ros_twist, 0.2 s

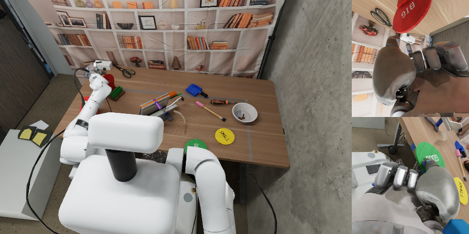R 267 -209 15, 73 67 -7, 11 -2 99, 5, tips -57 -159 226, -55 -170 226, -31 -148 132, -10 -150 128, 9 -157 121. L 727 464 197, 52 -12 -85, 31 95 6, 26, tips -58 152 217, -58 188 218, -28 156 122, -8 158 118, 12 163 109. Camera -287 -155 1106, 61 7 -79, 11 -99 0

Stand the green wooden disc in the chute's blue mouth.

right_twist: {linear: {x: -0.002, y: 0.001, z: 0.097}, angular: {x: 0.00, y: 0.01, z: 0.00}}
right_gripper: {position: 0.000}
right_thumb: {thumb_x: 0.000, thumb_y: 0.000, thumb_z: 0.000}
right_index: {index_x: 0.000, index_y: 0.000, index_z: 0.000}
right_middle: {middle_x: 0.000, middle_y: 0.000, middle_z: 0.000}
right_ring: {ring_x: 0.000, ring_y: 0.000, ring_z: 0.000}
right_little: {little_x: 0.000, little_y: 0.000, little_z: 0.000}
left_twist: {linear: {x: 0.000, y: 0.000, z: 0.000}, angular: {x: 0.00, y: 0.00, z: 0.00}}
left_gripper: {position: 0.028}
left_thumb: {thumb_x: 0.000, thumb_y: 0.000, thumb_z: 0.000}
left_index: {index_x: 0.000, index_y: 0.000, index_z: 0.000}
left_middle: {middle_x: 0.000, middle_y: 0.000, middle_z: 0.000}
left_ring: {ring_x: 0.000, ring_y: 0.000, ring_z: 0.000}
left_little: {little_x: 0.000, little_y: 0.000, little_z: 0.000}
